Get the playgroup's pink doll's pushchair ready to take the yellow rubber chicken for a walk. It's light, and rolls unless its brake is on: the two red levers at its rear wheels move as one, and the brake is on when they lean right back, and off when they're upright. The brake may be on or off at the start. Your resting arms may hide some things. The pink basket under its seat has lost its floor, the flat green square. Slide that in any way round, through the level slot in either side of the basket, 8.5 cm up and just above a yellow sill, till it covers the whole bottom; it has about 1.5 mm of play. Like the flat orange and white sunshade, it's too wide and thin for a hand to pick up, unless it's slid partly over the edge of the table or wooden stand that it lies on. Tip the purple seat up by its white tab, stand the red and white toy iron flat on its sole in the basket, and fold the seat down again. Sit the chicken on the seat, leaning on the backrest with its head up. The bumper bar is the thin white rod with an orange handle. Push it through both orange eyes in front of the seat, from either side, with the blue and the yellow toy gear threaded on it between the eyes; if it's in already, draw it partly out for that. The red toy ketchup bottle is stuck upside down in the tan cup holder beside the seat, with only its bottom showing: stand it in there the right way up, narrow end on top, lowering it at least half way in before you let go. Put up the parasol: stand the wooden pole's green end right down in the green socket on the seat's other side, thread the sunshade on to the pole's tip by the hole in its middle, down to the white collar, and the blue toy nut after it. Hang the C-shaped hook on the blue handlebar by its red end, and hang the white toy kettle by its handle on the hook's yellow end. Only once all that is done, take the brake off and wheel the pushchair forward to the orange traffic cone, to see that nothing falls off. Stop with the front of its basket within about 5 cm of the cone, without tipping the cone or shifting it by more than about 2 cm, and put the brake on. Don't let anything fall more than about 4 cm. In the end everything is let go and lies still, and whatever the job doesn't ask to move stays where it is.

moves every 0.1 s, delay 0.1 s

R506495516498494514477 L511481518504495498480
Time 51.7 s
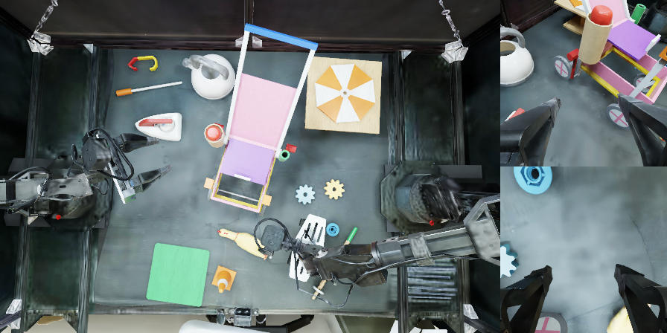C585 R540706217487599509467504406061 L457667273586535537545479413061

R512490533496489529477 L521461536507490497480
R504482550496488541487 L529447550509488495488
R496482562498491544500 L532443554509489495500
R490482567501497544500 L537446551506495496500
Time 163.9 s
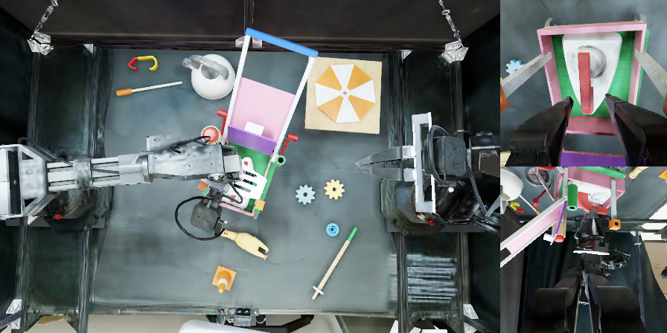C585 R553636260412548499501500400000 L498675253512598487408516536034

R494500500496500501500 L500475501500500499515
R494499501496501501500 L500449502500499498515
R494500501496501500500 L502431501497498493508
R494500501496501500500 L502428502494496488500
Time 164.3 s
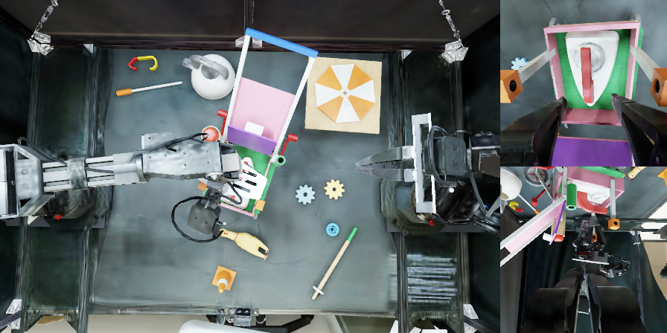C585 R553636260412548499501500400000 L498666253512598486408516535048

R494500501496501501500 L505436511492495484500
R494499500496500501500 L507445519491494483500
R494500500495500501500 L512468533493495488500
R494500500496500501500 L516487544496497493500
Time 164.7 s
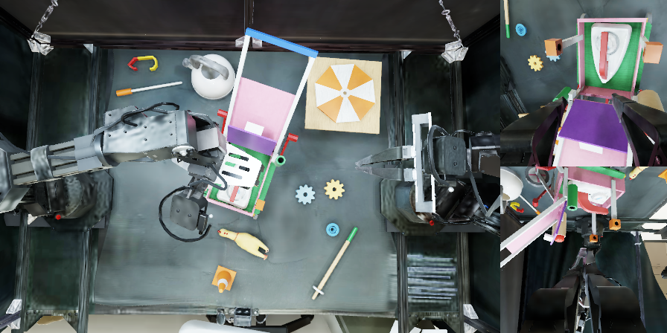C585 R553636260412548499501499400000 L499646257528593478410534528048

R494500501496501500500 L518498550498498497500
R494501501496501500500 L518502552498499498500
R494500501496501500500 L516506546498499498500
R494499501496501501500 L514511541498499498500
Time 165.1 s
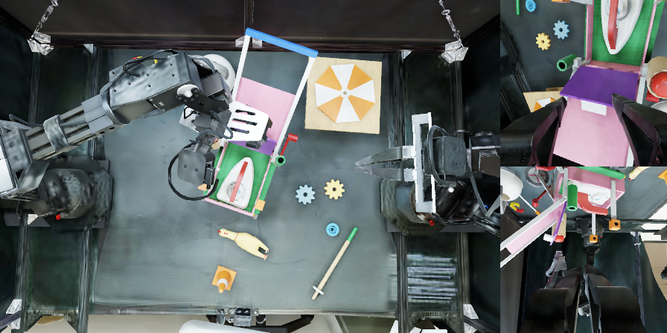C585 R553636260412548499501500400000 L503644273533591476411539525048

R494500500496500501500 L509519524
R494499500496500501500 L504524510
R494500500496500501500 L502526501
R494500500496501501500 L501524499
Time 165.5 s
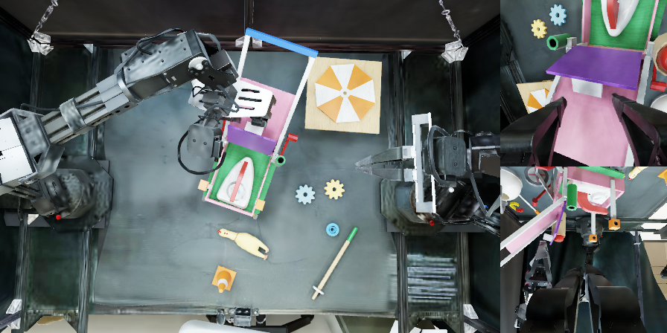C585 R553636260412548499501499400000 L506651281534590475412540524048

R494500501496501500500 L500512499
R495500501496501500500 L501504499
R494500500496500500500 L501503497
R494500499495500501500 L502502497500501500500
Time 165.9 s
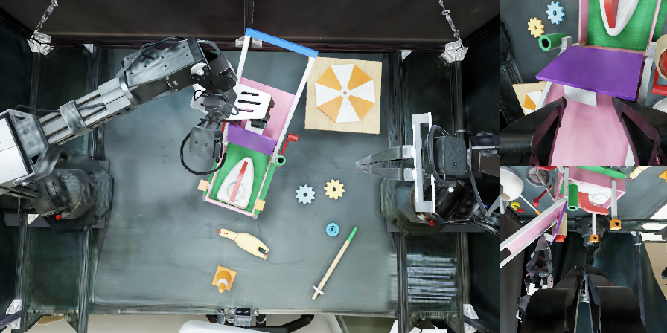C585 R553636260412548499501500400000 L506654282536590476412541524048

R494500500496500501500 L502502497
R494500500496500501500 L501502496
R494500501496501500500 L501502496
R494501501496501500500 L501502496
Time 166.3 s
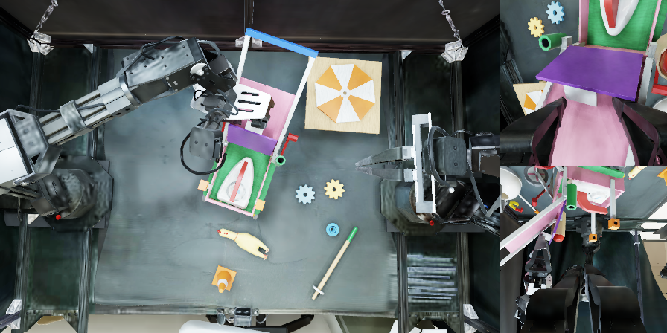C585 R553636260412548499501500400000 L506654282536590476412542524048

R494500501496501500500 L501502496
R494500500496500501500 L501502496
R494499500496500501500 L501503496
R494500500495501501500 L501503497
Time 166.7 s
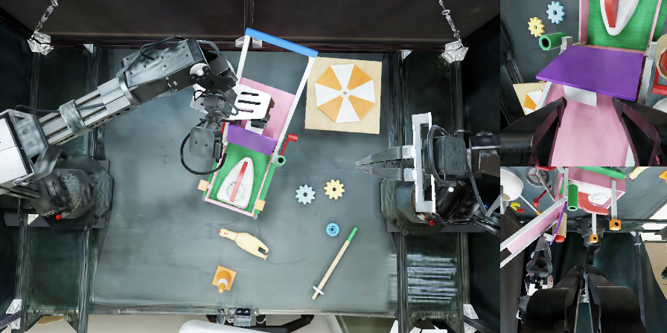C585 R553636260412548499501500400000 L506654282536590476412542524048

R494500500496501500500 L501503496
R494500500496500500500 L501502496
R494500500496500501500 L501503497
R494499500496500501500 L501503497
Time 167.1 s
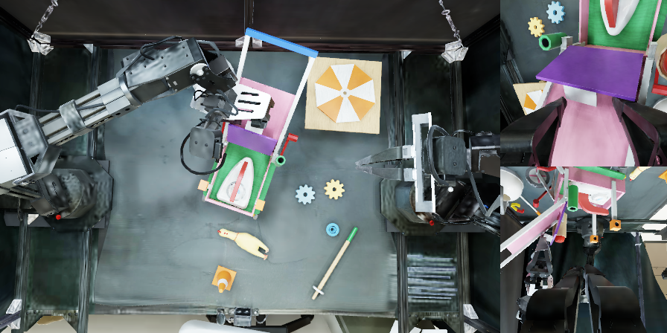C585 R553636260412548499501500400000 L506654282536590476412542524048

R494499500496501501500 L501502496
R494500500496501501500 L501503497
R494500501496501501500 L501502497
R494499500496500501500 L501502497
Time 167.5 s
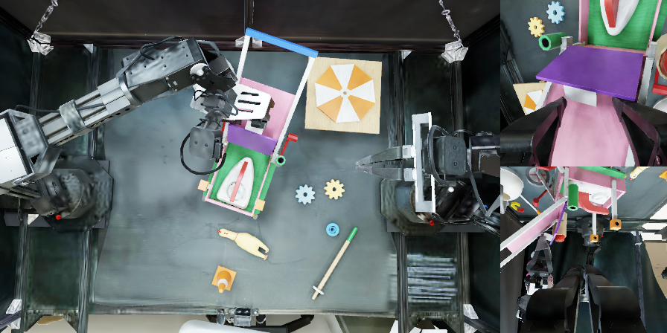C585 R553636260412548499501500400000 L506654282536590476412542524048

R494500500495500500500 L502503496
R495501500495500500500 L501502497
R494500501496501500500 L501502497
R494499501496501501500 L501502497
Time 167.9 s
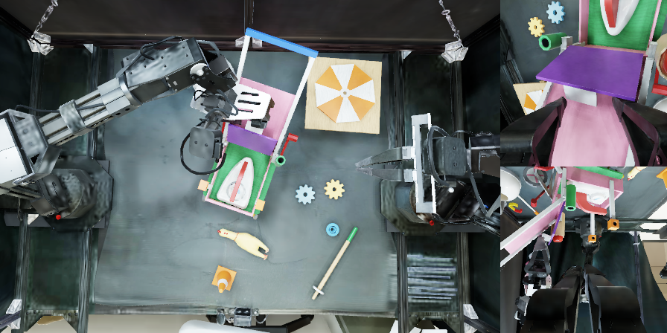C585 R553636259412548498501499400000 L506654282536590476412542524048

R494499501496501501500 L501502497
R494499501496501501500 L501502497
R494499501496501501500 L501502497
R494499501496501501500 L501502497
R494499501496501501500 L501501497
R494500500496500501500 L499503484501501502500
R494500501496501501500 L496505472503502504500
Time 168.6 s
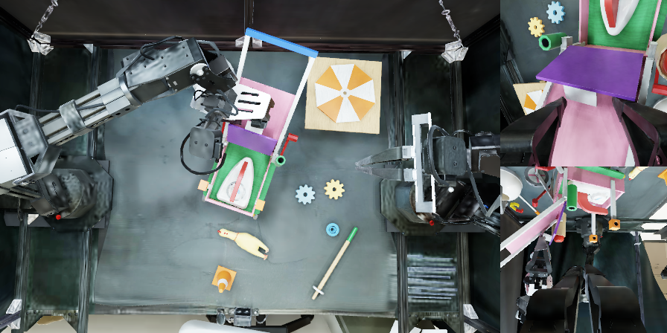C585 R553636260412548499501499400000 L506654282536590476412542524048

R494499501496501501500 L493506462505502508500
R494500500496500500500 L491508458506503511500
R494500501496501500500 L490513458507503514500
R494500501496501500500 L490520459507503515500
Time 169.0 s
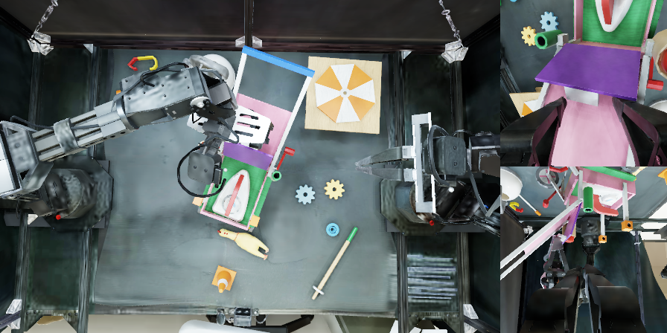C585 R553636260412548499501499400000 L504655272529594482410533527048

R494499500496500501500 L490527463508503516500
R494499500496500501500 L490535465507503517500
R494499500496500501500 L490543462507504519500
R494499500496500501500 L490553459506505522500
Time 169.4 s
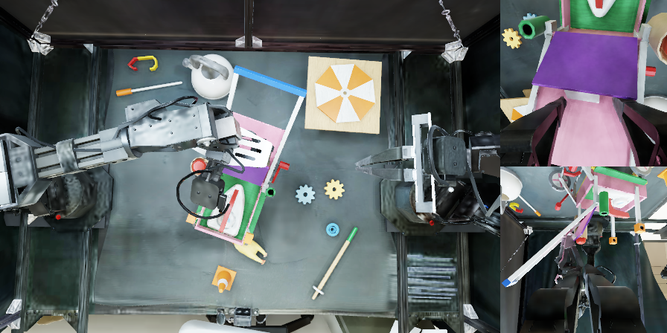C585 R553636259412548499501499400000 L502656267522597495407522528048

R494500501496501501500 L490557459503506523500
R494500501496501500500 L491562458501506523500
R494500501496501500500 L492561458498507522500
R494500501496501501500 L500500500500500500500
